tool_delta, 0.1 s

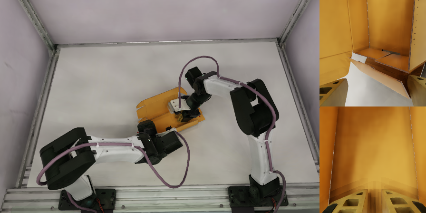R 53 928 459, -56 79 -25, -41 0 91, 12. L -68 884 375, -14 67 73, 26 73 -62, 64. Camera 943, -2 87 48, 100 3 0

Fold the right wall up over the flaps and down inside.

R492498502501495501499 L504495495499503498501
